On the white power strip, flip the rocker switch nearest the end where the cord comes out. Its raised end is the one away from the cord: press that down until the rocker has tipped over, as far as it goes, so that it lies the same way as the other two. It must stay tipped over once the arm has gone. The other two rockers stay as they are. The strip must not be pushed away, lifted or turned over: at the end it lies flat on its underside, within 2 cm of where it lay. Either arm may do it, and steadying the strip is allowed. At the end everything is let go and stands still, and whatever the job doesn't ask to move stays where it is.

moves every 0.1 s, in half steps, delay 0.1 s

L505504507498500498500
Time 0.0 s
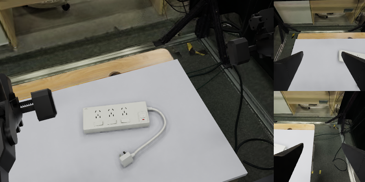C551 R573633399475565572594498534087 L427634345475565572595500532086

L520518528493504495500
L540536555487508490500
L565558575482510487500
L589576588476512484500
L611592589472514485500
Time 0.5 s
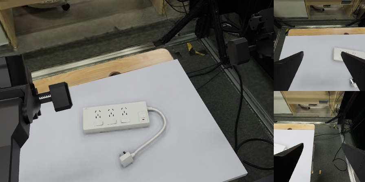C551 R573633399475565572594498534087 L439645359485575564596496527086

L630606584469514489500
L645616570469514493500
L647616553472512497500
L641612531473510502500
L623598514477510504500
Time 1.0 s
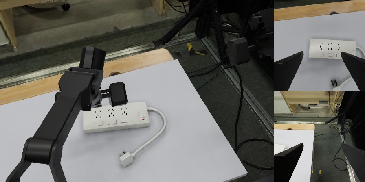C551 R573633399475565572594498534087 L474674373495590543599497517086

L594576505485508504500
L555546501491504503500
L520516501
L504500503
L499496504
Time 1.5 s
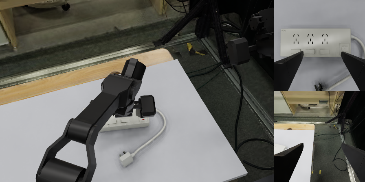C551 R573633399475565572594498534087 L486685373494593535599501514086

L500498502
hold
hold
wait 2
L497506504500500500460
L497514506500500500460
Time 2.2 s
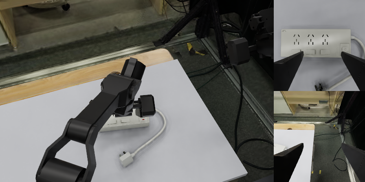C551 R573633399475565572594498534087 L486685374494593536599501514079

L497518506500500500460
L497522504500500500460
L499522504500502500471
L500522502500502500482
L500520500
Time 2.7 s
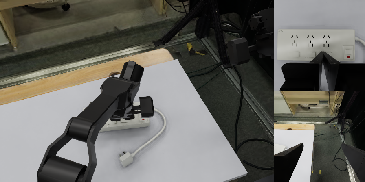C551 R573633399475565572594498534087 L486689375494593536599501514000

L498520498
L498518498
L500518498
L500516498
L499516496
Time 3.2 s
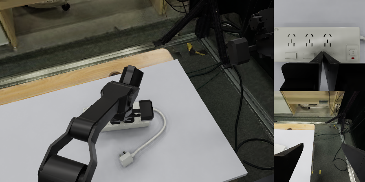C551 R573633399475565572594498534087 L485693375494593537599501514000

L499512496
L499510496
L500498498
L500486500
L500478500498500500522
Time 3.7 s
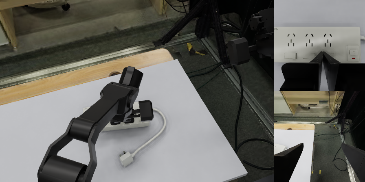C551 R573633399475565572594498534087 L485693375494593536599501514000

L500474500498500500522
L502472500500500500540
L502470500500500500540
L500470500500500500540
L500470500500500500531
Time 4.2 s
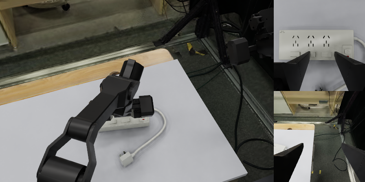C551 R573633399475565572594498534087 L485687375494593536599501513064

L500484500500500500513
L500494500500500500506
hold
hold
hold
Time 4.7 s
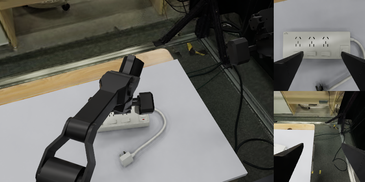C551 R573633399475565572594498534087 L486684375494593536599501513086

L499486496504500501500
L495448481512500502500
L488410460522500504500
L484392447528500505500
L483406444526500504500
L486440459516500503500
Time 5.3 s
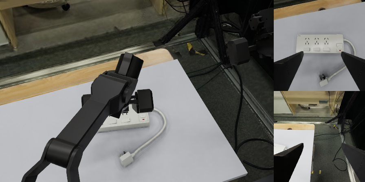C551 R573633399475565572594498534087 L483664366492585552599501513086

L493476483506500499500
L497496495
hold
hold
hold
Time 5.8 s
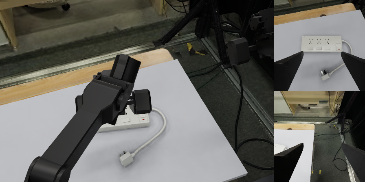C551 R573633399475565572594498534087 L482661364492584554599500513086

hold
hold
hold
hold
hold
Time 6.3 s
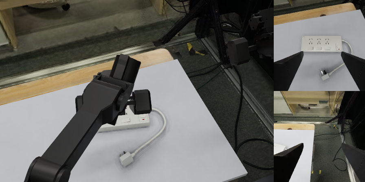C551 R573633399475565572594498534087 L482661364492584554599500513086

hold
hold
hold
hold
hold
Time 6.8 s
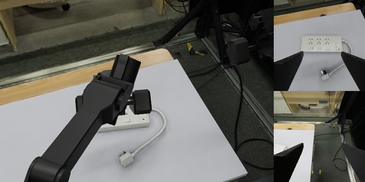C551 R573633399475565572594498534087 L482661364492584554599500513086

done
